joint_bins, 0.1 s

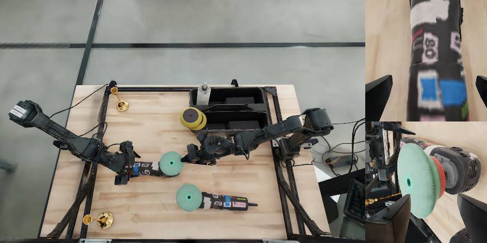R joints 8 94 51 9 0 90, -66 -6 146, -12 83 -55, 8 -54 -84, 45. L joints -26 59 17 -12 -15 -20, -68 218 59, -2 -64 -76, -100 2 1, 81. Camera -304 6 1040, 42 1 -91, 0 -100 -1

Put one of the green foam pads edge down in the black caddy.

128 133 131 130 128 128 139 129 131 127 133 129 129 240
